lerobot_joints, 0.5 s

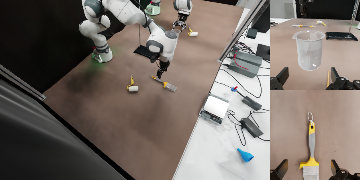R joints -25 30 29 -107 -19 132 -165, 632 -512 103, 0 0 -100, 6 100 0, 88. L joints -12 31 -5 -129 -102 116 159, 469 171 74, 7 -95 -30, -100 -8 2, 88. Camera 844 -1138 868, -35 42 -84, 83 56 -6
{"right_j1.pos": -24.7, "right_j2.pos": 29.8, "right_j3.pos": 28.6, "right_j4.pos": -107.0, "right_j5.pos": -18.8, "right_j6.pos": 131.9, "right_j7.pos": -164.7, "right_grip.pos": 100, "left_j1.pos": -12.3, "left_j2.pos": 31.3, "left_j3.pos": -4.7, "left_j4.pos": -129.4, "left_j5.pos": -102.2, "left_j6.pos": 115.6, "left_j7.pos": 159.0, "left_grip.pos": 99}

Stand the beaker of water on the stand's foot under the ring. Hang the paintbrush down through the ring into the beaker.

{"right_j1.pos": -25.7, "right_j2.pos": 30.7, "right_j3.pos": 29.9, "right_j4.pos": -105.8, "right_j5.pos": -19.9, "right_j6.pos": 131.0, "right_j7.pos": -164.3, "right_grip.pos": 100, "left_j1.pos": -13.5, "left_j2.pos": 31.8, "left_j3.pos": -3.6, "left_j4.pos": -128.8, "left_j5.pos": -103.1, "left_j6.pos": 114.5, "left_j7.pos": 160.0, "left_grip.pos": 100}
